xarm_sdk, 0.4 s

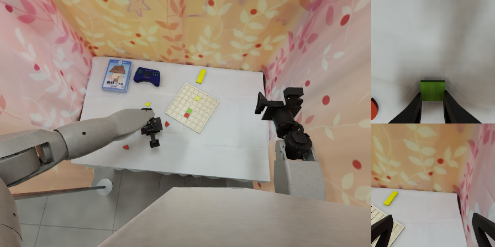R 442 -248 351, 92 -1 -38, -1 -100 0, 89. L 396 224 12, 0 1 -100, -26 97 1, 24. Base. Head 0 74. Camera 159 59 942, 28 0 -96, 1 -100 0
right.set_servo_cartesian([442.3, -248.3, 350.8, 179.8, -67.6, -0.2])
right.set_gripper_position(841)
left.set_servo_cartesian([395.8, 224.3, 12.0, 179.6, 0.0, -165.0])
left.set_gripper_position(223)
base.move(0.0, 0.0, 0.0)
head.move(0.0, 73.7)

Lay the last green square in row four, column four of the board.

left.set_servo_cartesian([393.1, 226.8, 18.2, 178.1, 0.6, -162.7])
left.set_gripper_position(197)
head.move(0.0, 73.6)
